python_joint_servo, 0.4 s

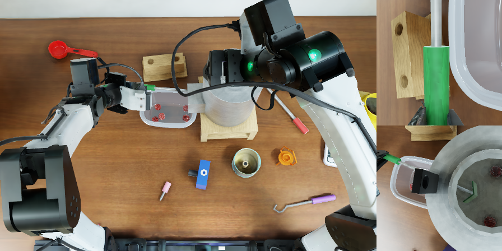R joints 26 99 113 -73 -9 22, 360 -44 324, 39 37 -85, 19 -93 -32, 95. L joints 3 101 58 -7 32 97, 434 188 113, 56 -50 -66, -75 3 -66, 15. Camera 30 33 898, 35 1 -94, 1 -100 -1
right.servo_j([0.455, 1.723, 1.971, -1.278, -0.158, 0.379])
right.gripper.move(0.095)
left.servo_j([0.059, 1.766, 1.012, -0.129, 0.563, 1.700])
left.gripper.move(0.015)

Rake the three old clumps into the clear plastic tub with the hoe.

left.servo_j([0.018, 1.786, 1.036, -0.122, 0.587, 1.692])
left.gripper.move(0.000)
